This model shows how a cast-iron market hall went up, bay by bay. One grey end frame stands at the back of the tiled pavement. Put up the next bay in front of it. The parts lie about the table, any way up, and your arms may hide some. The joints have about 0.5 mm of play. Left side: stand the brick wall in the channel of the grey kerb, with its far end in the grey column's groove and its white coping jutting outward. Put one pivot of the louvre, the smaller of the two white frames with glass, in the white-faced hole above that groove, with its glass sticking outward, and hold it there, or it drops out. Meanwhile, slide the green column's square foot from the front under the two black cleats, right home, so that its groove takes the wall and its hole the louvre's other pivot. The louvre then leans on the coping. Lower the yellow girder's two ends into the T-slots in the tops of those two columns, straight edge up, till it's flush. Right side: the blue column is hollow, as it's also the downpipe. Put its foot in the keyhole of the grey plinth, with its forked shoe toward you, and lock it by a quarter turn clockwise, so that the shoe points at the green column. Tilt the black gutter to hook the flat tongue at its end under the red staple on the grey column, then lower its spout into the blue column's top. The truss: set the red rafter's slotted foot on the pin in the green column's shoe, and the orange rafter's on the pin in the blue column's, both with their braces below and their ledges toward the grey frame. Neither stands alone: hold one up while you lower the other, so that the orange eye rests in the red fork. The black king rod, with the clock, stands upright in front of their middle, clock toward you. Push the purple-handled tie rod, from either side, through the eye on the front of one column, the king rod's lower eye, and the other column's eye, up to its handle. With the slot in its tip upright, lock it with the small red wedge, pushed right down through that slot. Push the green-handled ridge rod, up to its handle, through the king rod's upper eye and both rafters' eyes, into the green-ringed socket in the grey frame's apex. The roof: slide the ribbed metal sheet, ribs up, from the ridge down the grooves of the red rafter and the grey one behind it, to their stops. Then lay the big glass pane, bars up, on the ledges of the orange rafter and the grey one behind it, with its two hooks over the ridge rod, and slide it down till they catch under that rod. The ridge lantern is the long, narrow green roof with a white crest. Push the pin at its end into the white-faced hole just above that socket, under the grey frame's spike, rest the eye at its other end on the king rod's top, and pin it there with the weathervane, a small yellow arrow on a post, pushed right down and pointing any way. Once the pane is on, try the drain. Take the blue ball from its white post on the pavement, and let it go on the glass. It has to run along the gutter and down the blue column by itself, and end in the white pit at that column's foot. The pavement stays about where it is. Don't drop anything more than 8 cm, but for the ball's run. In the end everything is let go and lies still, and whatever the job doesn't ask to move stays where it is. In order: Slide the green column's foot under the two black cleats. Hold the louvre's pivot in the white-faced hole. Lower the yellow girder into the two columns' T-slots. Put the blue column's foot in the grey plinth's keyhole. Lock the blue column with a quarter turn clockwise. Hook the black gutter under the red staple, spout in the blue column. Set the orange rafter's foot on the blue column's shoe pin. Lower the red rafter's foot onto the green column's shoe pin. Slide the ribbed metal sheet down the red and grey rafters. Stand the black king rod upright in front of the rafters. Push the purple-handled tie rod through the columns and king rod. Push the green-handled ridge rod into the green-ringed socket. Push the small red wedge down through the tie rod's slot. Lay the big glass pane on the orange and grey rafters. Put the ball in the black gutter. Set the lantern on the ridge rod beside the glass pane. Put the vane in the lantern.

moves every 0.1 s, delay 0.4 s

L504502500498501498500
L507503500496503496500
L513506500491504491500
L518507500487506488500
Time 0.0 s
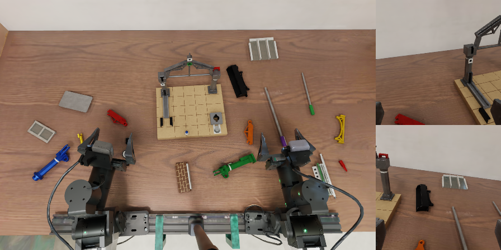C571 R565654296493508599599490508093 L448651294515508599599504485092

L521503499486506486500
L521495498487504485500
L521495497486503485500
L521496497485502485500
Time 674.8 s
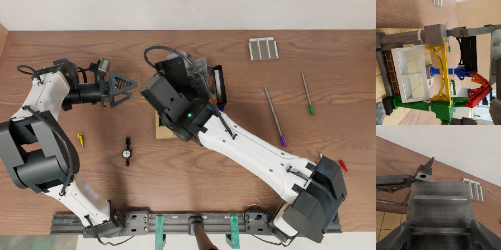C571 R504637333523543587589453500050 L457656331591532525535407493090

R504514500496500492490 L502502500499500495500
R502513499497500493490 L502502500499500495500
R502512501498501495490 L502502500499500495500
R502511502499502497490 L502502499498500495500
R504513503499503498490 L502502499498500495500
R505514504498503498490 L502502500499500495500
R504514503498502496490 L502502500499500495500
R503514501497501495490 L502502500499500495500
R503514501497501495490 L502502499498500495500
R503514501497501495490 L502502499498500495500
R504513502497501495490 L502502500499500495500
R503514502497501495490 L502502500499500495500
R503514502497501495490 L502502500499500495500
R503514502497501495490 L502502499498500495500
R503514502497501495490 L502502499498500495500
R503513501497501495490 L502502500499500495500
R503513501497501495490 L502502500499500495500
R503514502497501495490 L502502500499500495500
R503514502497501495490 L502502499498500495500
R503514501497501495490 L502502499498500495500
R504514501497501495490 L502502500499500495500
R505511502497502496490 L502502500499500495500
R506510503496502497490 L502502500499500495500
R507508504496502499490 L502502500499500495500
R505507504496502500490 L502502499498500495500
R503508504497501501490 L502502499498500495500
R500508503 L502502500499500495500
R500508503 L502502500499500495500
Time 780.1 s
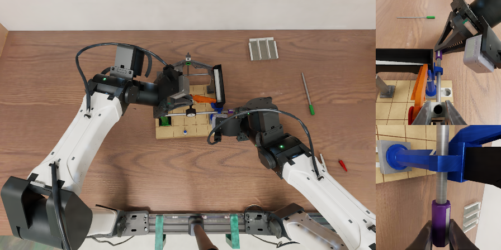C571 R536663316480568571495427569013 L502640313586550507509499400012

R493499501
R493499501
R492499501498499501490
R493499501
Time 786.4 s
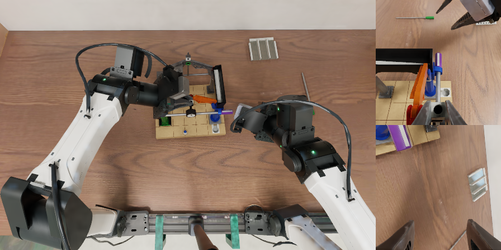C571 R553654313488569571526433569044 L502640313586550507509499400012

R522523506494511510500
R522521506494512511500
R525519510495514512500
R522515510496512510500
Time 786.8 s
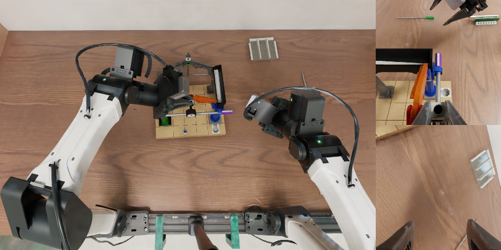C571 R563659318492572569543440567044 L502640313586550507509499400012

R523511513497513511500
R526509517498514512500
R523508515498512510500
R523511513498513510500
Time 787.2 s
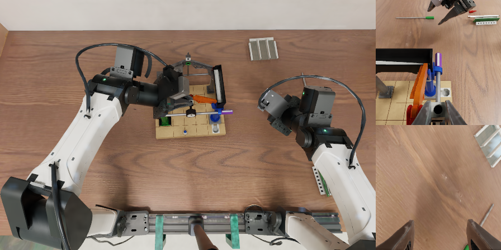C571 R572666321495576564559450564044 L502640313586550507509499400012

R526510516498514511500
R523509514498513510500
R524510514497514511500
R526511515497515512500
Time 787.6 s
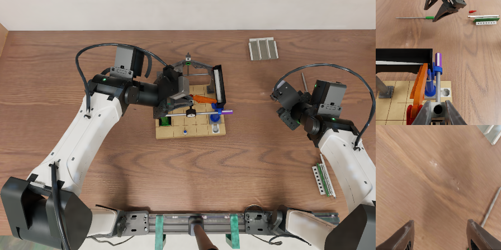C571 R581669326496578562572458556044 L502640313586550507509499400012

R522510513498513510500
R523513511496513510500
R526514514496515511500
R523511512497513510500
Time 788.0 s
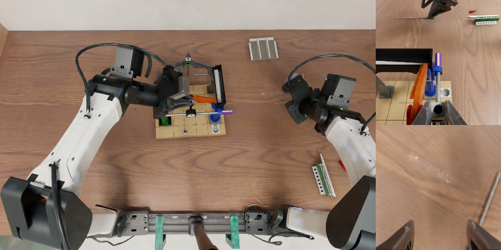C571 R590671331498580561583468545044 L502640313586550507509499400012

R524514510496514511500
R524514511496514512500
R522513511496513510500
R519513508496512510500
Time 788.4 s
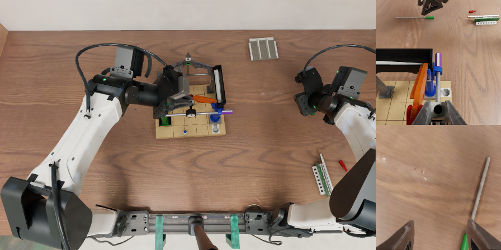C571 R600675337500581558592477532044 L502640313586550507509499400012

R515511508497511509500
R515510508497510508500
R512511505497509507500
R510510504497507506500
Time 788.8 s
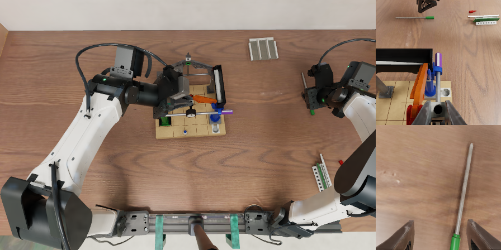C571 R608678341500584554597487521044 L502640313586550507509499400012

R506508501498505505500
R505507501498504504500
R504507501498504504500
R505508501498504504500
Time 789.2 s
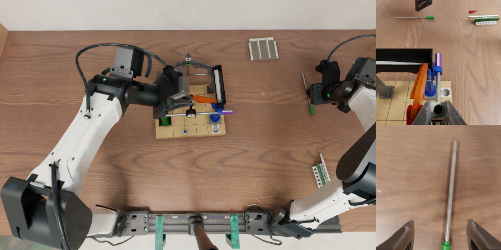C571 R613680344500585553599493511044 L502640313586550507509499400012

R505509501498504504500
R505509500497504504500
R502508500498503503500
R500507499498502503500
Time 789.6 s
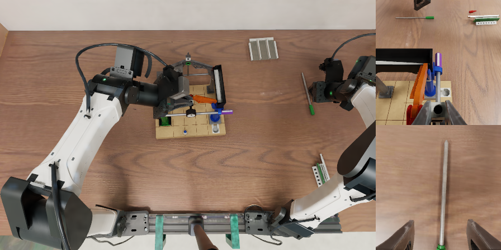C571 R615681345499585553600496508044 L502640313586550507509499400012

R499506498
R499506498
R499506497
R499506497
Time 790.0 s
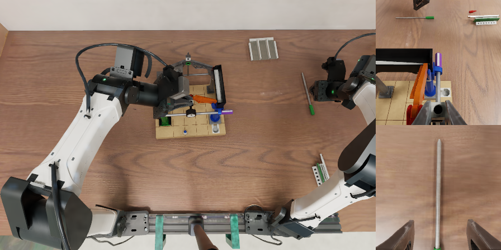C571 R617681346499586552600498505044 L502640313586550507509499400012

R498507497
R498507498
R498507498
R498507498
R498506498
R498506498
R499505498
R499504498
R499504498
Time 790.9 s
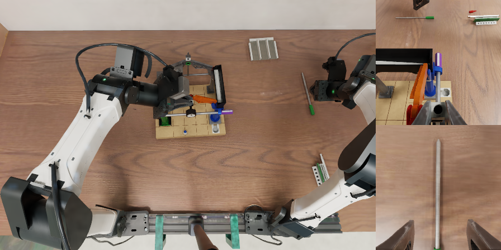C571 R617682346499586551600499504044 L502640313586550507509499400012

R499504498
R499504498
R499504498
R499502499
R499502499
R499502499
R499502499
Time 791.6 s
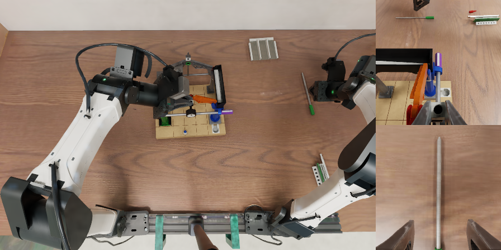C571 R617682345498586551600500504044 L502640313586550507509499400012

R499502499
R499502499
R499502499
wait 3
R498505502
R497510505
R497517510
R497518513
R498517513
R497508512
R496504512502499498500
R497502514502498497500
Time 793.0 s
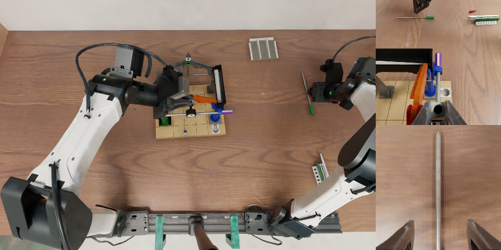C571 R617688346497587549600502503044 L502640313586550507509499400012

R497503513502498497500
R497504513502499497500
R498503513502499497500
R498500511502499497500
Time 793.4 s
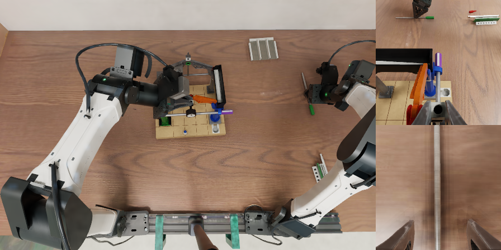C571 R617692348497587549600502502044 L502640313586550507509499400012

R498500510501499497500
R498499511502499497500
R498499511502499497500
R498499509501499497500
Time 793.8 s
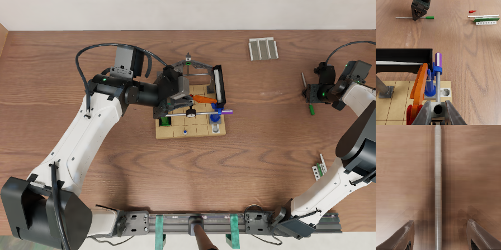C571 R617695349496587549600503503044 L502640313586550507509499400012

R498499508
R498499507
R497499506
R497499506
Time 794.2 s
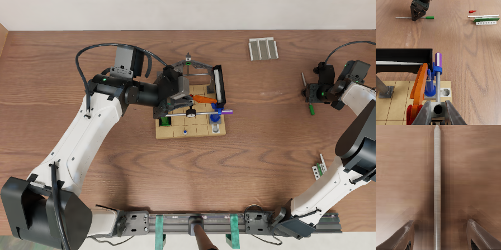C571 R617695350497587550600502503044 L502640313586550507509499400012

R497499506
R497499506
R497499506
R497499506
R498499505
R500499503
R502499502
